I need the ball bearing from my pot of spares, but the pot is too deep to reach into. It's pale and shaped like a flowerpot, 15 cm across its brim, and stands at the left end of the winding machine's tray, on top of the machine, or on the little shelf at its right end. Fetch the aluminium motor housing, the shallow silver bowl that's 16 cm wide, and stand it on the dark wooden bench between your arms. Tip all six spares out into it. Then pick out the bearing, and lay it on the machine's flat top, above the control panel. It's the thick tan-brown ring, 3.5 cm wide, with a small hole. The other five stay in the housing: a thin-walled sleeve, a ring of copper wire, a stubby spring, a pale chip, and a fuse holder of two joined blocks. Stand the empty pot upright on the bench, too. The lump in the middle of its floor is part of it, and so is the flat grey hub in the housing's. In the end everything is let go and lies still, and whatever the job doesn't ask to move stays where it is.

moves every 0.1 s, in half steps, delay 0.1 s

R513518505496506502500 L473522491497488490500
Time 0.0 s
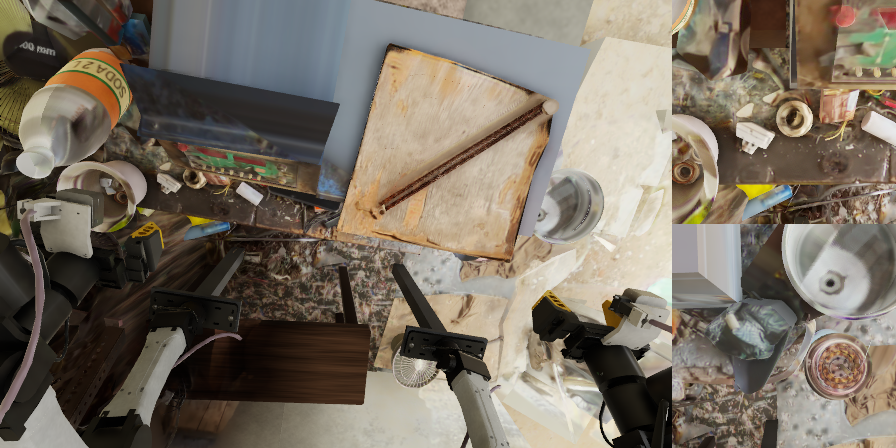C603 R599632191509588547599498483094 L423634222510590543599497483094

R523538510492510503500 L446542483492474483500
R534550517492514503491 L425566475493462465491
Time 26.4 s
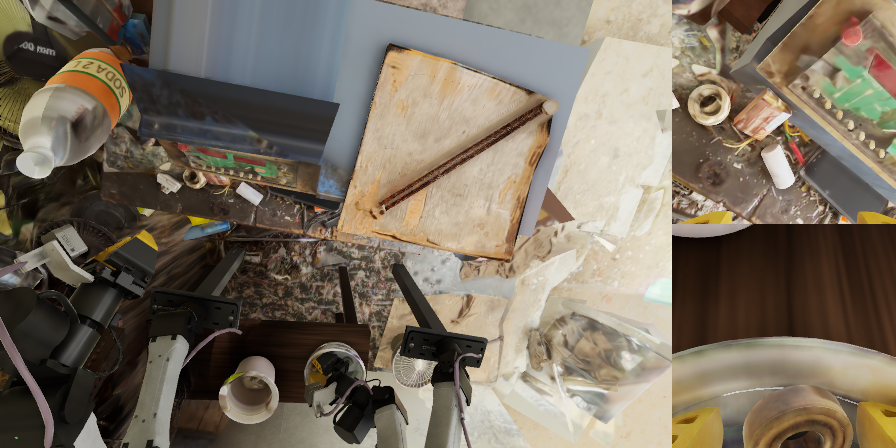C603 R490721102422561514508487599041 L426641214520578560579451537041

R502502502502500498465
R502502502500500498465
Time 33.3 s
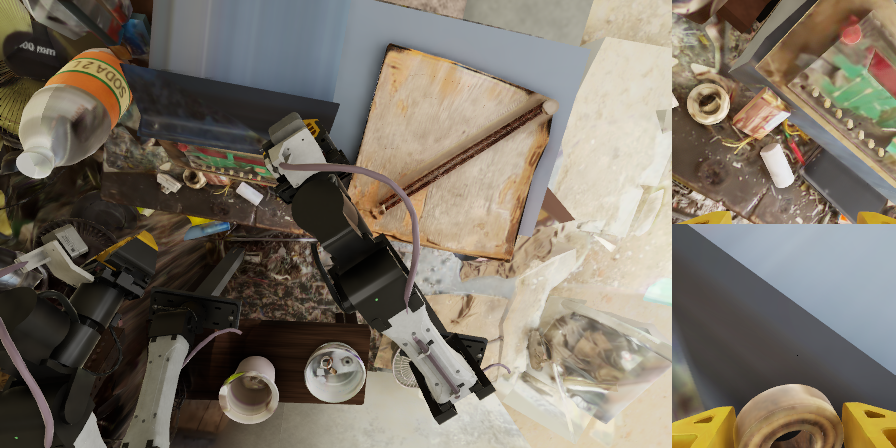C603 R484636254456558569584498555036 L426641213520578560579451537041

R492532499494492499490
R492532497494492499490
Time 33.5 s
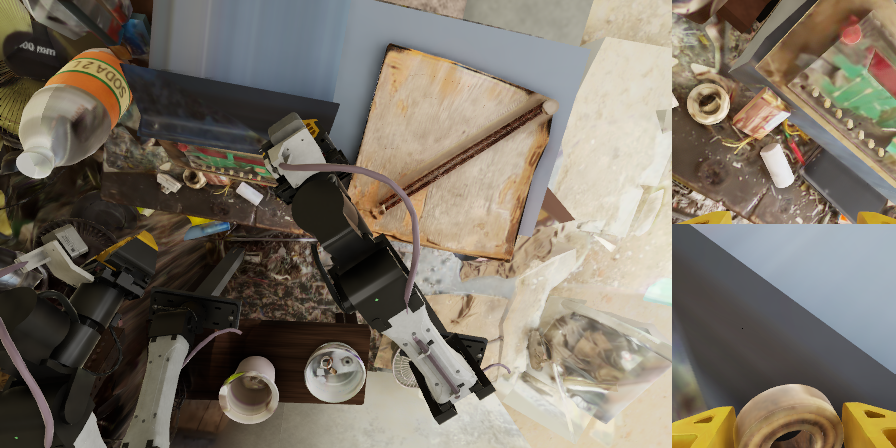C603 R484636254455558568583499555036 L426641213520578560579451537041

R496528498494494497490
R500518500
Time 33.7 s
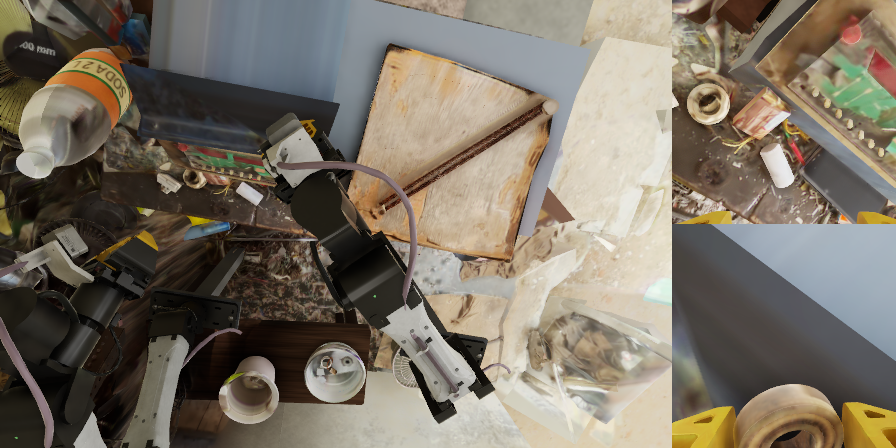C603 R483638253454559567582499557036 L426641213520578560579451537041

R502508502
hold
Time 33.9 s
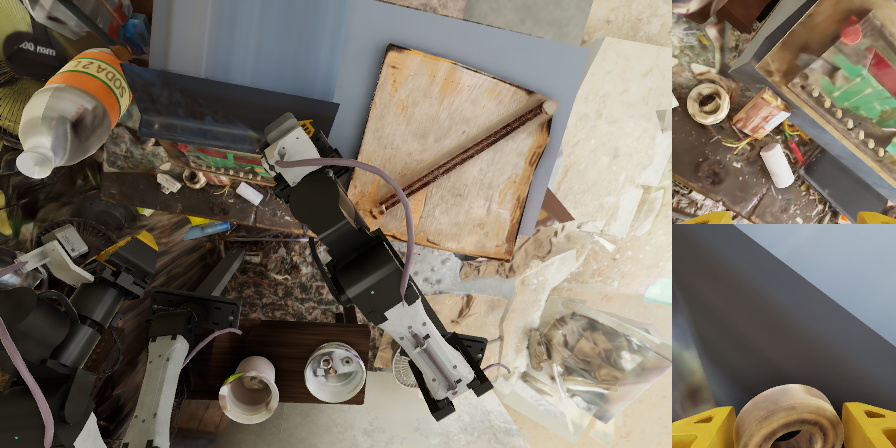C603 R483640253454560566581499558036 L426641213520578560579451537041

R504502502
hold
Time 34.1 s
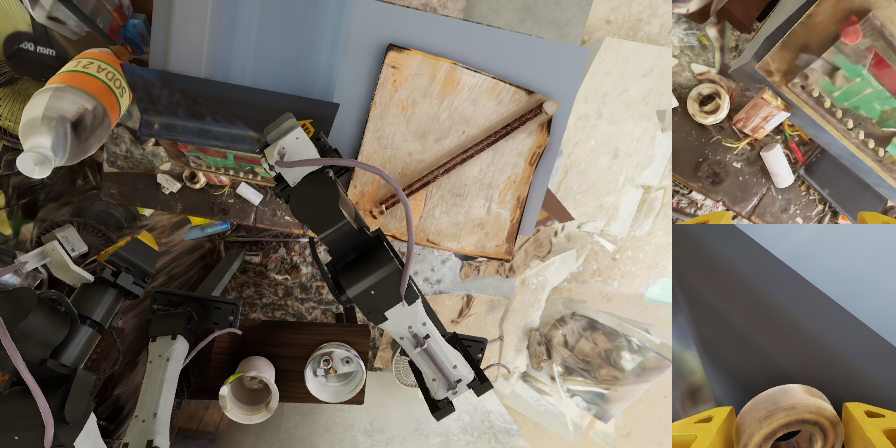C603 R483640253454560566581499558036 L426641213520578560579451537041

hold
hold
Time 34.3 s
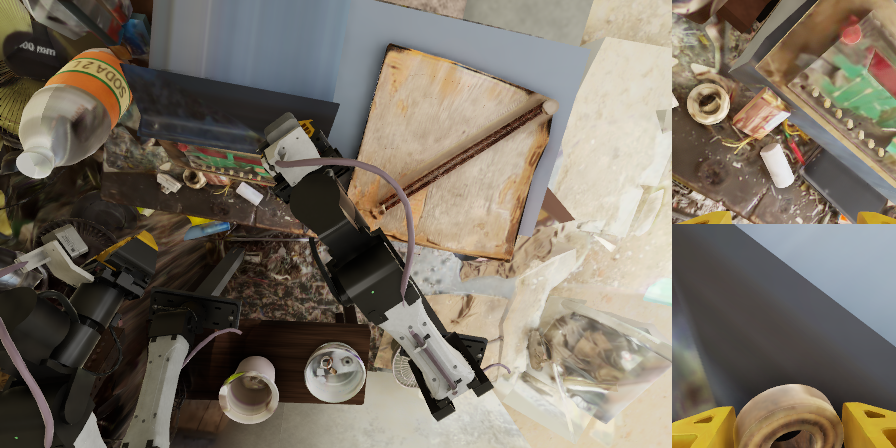C603 R483640253454560565581499558036 L426641213520578560579451537041

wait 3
R502500502500502500516
R502500502500502500516
R502502502500502500514
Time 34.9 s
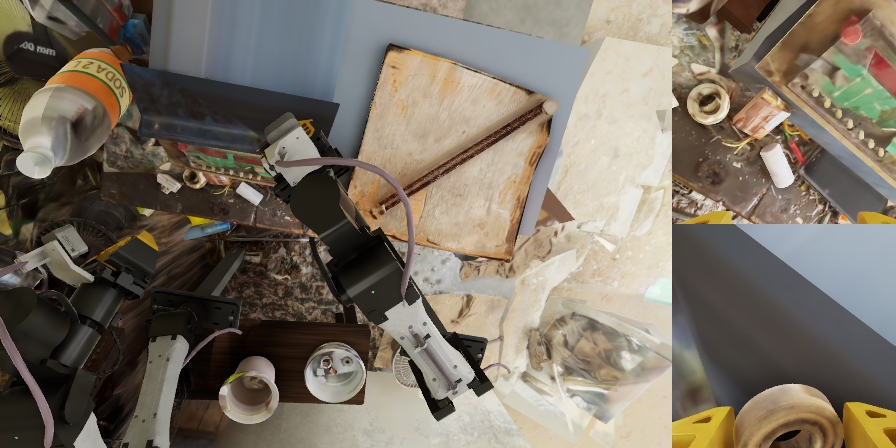C603 R483640253454560565581499558043 L426641213520578560579451537041

R500500500
hold
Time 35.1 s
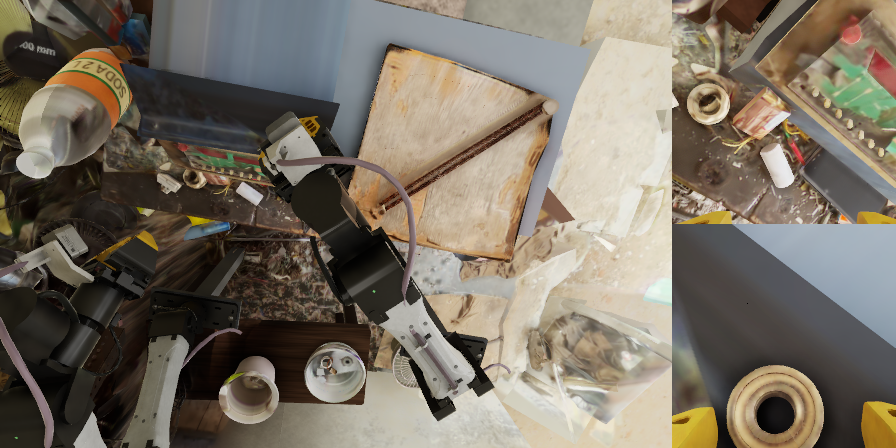C603 R483640253454560565581499558050 L426641213520578560579451537041

hold
hold
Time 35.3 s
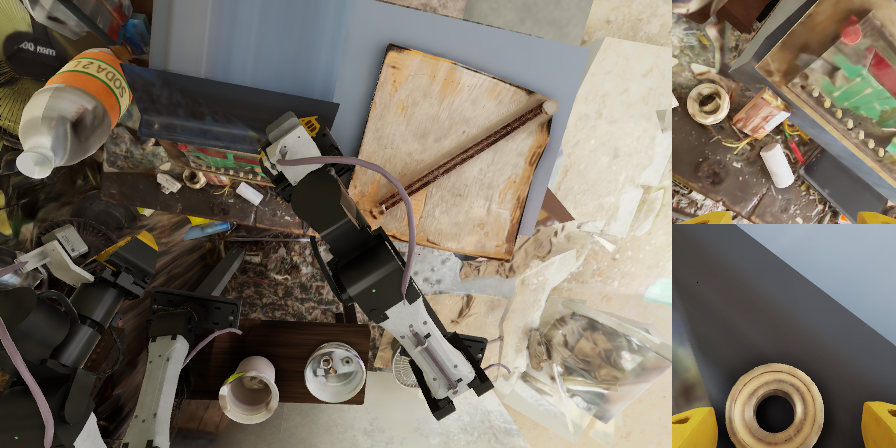C603 R483640253454560565581499558050 L426641213520578560579451537041

R498496498
R514472477
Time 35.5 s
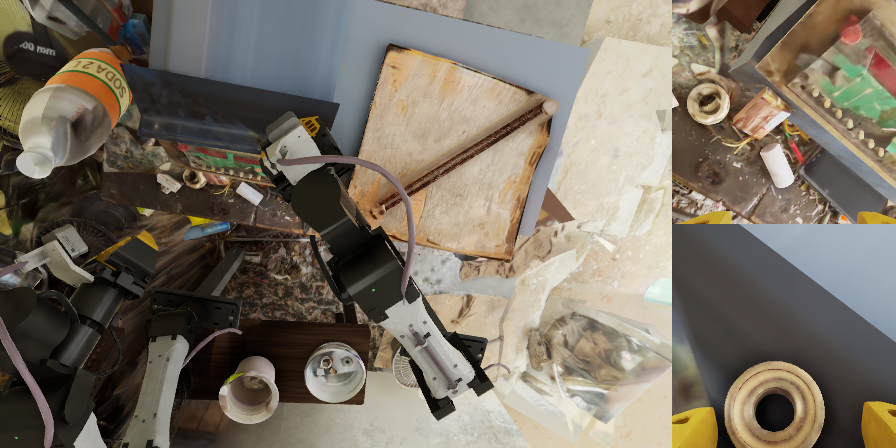C603 R483641253454561565581499558050 L426641213520578560579451537041

R528448455
R544412433504500504500
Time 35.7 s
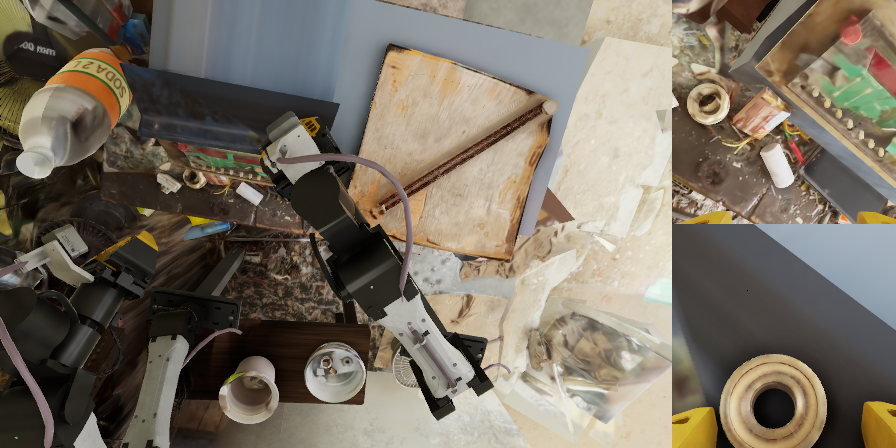C603 R484642252455562564581499558050 L426641213520578560579451537041

R553390423509500505500
R547384429511500509505
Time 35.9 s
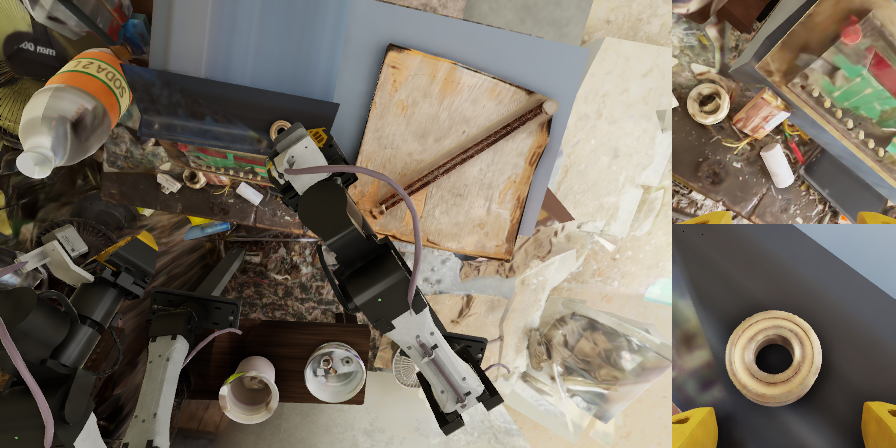C603 R487640248455564563581500558050 L426641213520578560579451537041

R540394440511500509505
R526428459509500505500
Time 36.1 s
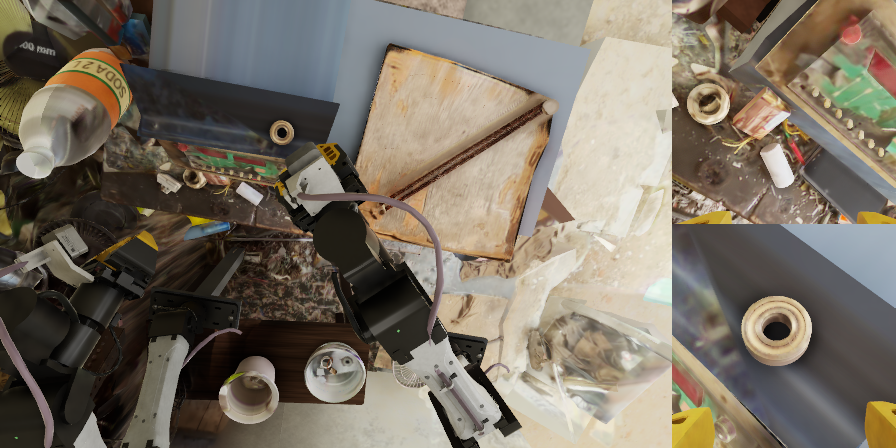C603 R490632243454561565581500558053 L426641213520578560579451537041

R516460476
R509478485
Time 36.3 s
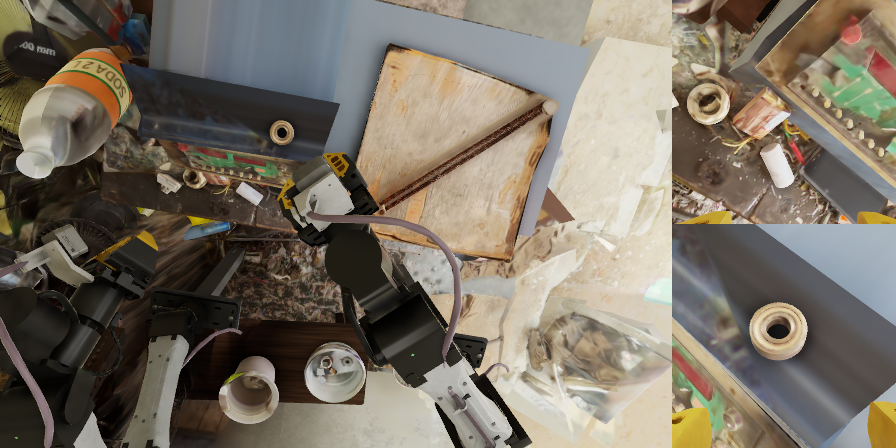C603 R492628241453559566581500558054 L426641213520578560579451537041

R507480485
R507478487
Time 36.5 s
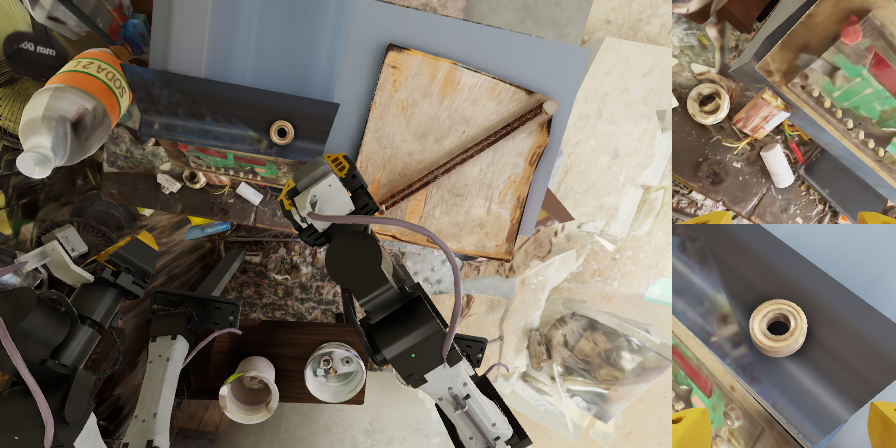C603 R492628241454560566581500558054 L426641213520578560579451537041

R507476487
R507472487
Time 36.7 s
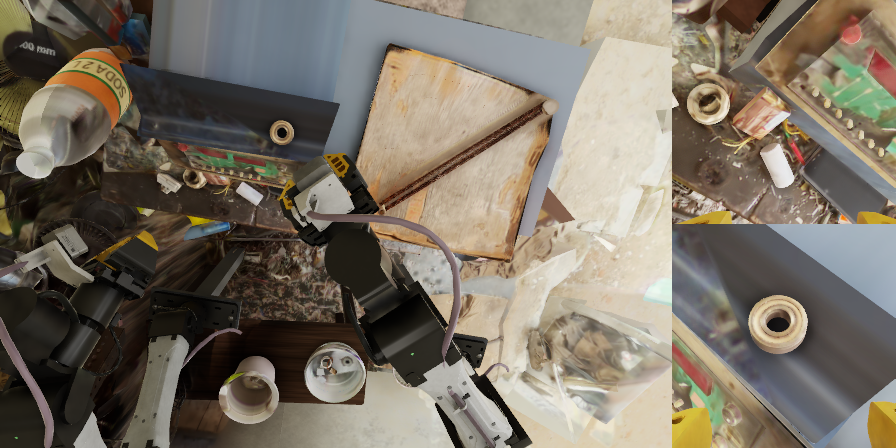C603 R492629241454560565581500558054 L426641213520578560579451537041

R505472489
R505478493
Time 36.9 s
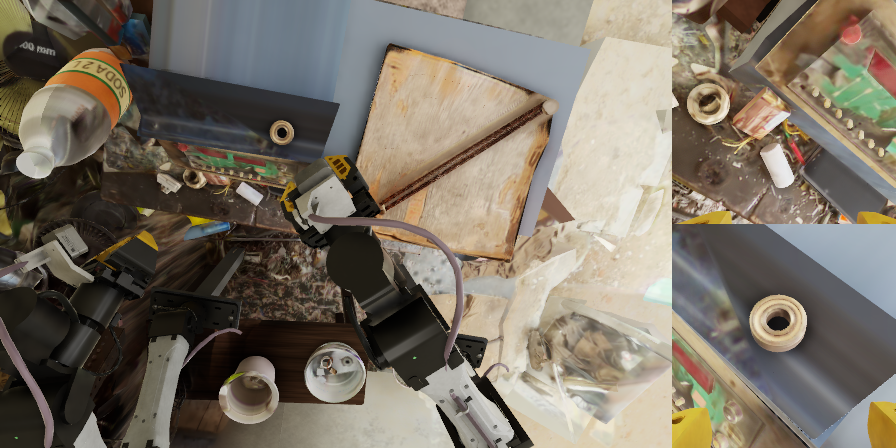C603 R492627240453559566581500558054 L426641213520578560579451537041

R502490498
hold
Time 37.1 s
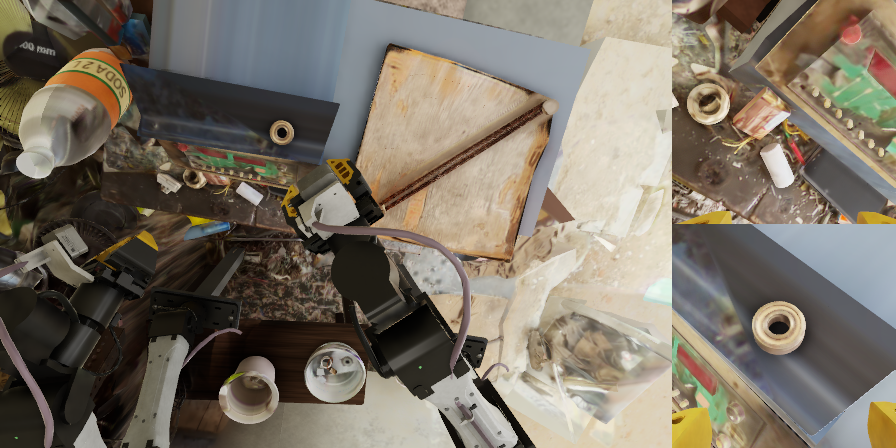C603 R493625239453558566581500558054 L426641213520578560579451537041

hold
hold
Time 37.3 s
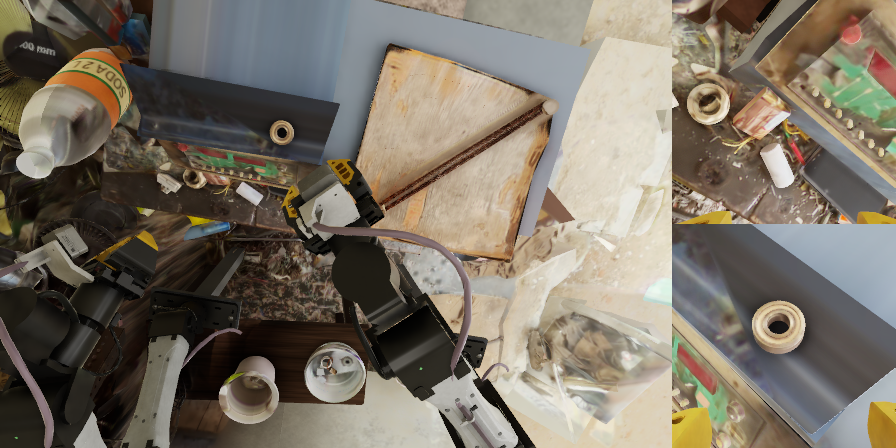C603 R493625239453558566581499558054 L426641213520578560579451537041

hold
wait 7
R498504502
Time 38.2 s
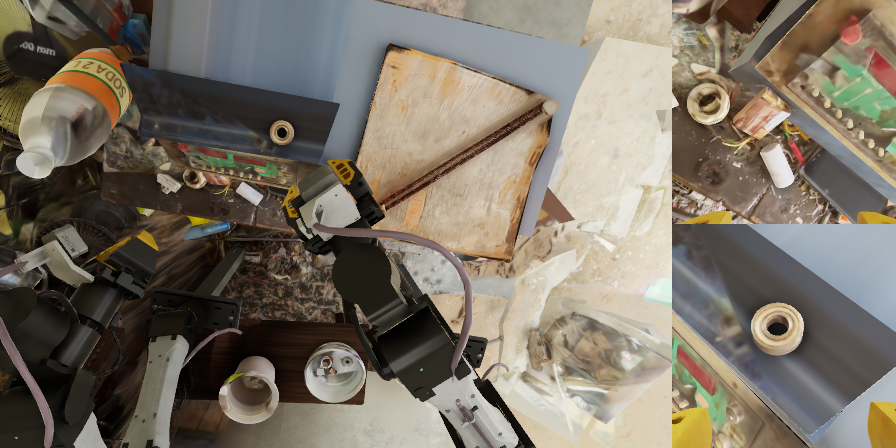C603 R493624239453558567582499558054 L426641213520578560579451537041

R498506502
R498506502
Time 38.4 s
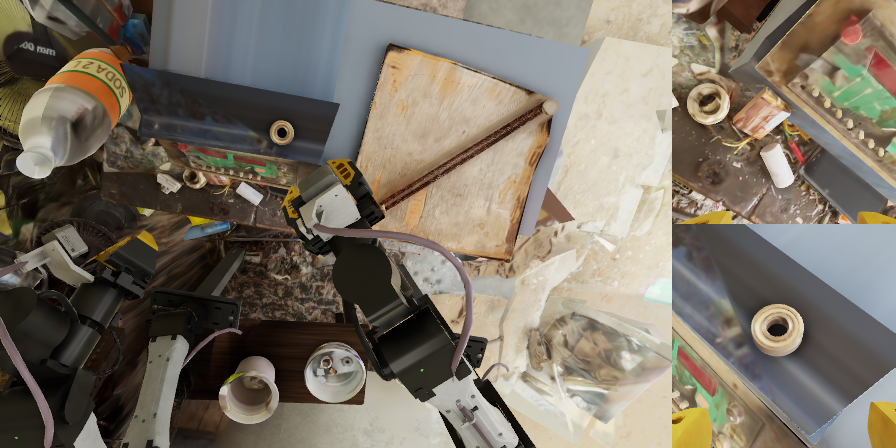C603 R493624239453558567582499558054 L426641213520578560579451537041

done
